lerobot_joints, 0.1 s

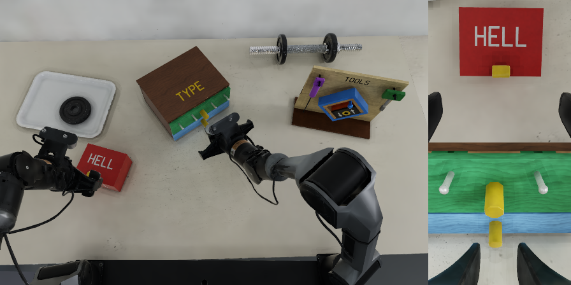R joints 40 116 -46 8 -34 -2, 378 -19 53, 70 46 -55, 55 -84 0, 31. L joints 8 66 -40 -9 55 30, 219 303 156, 25 -8 -97, -30 -95 0, 104. Camera -1 -4 865, 38 -2 -92, -3 -100 1
{"right_j1.pos": 40.0, "right_j2.pos": 115.8, "right_j3.pos": -45.8, "right_j4.pos": 7.9, "right_j5.pos": -34.1, "right_j6.pos": -2.2, "right_grip.pos": 30, "left_j1.pos": 8.2, "left_j2.pos": 65.6, "left_j3.pos": -40.5, "left_j4.pos": -9.3, "left_j5.pos": 55.2, "left_j6.pos": 30.1, "left_grip.pos": 99}

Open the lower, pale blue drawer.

{"right_j1.pos": 40.2, "right_j2.pos": 116.1, "right_j3.pos": -45.4, "right_j4.pos": 7.0, "right_j5.pos": -35.0, "right_j6.pos": -1.6, "right_grip.pos": 31, "left_j1.pos": 8.2, "left_j2.pos": 65.6, "left_j3.pos": -40.5, "left_j4.pos": -9.3, "left_j5.pos": 55.2, "left_j6.pos": 30.1, "left_grip.pos": 100}
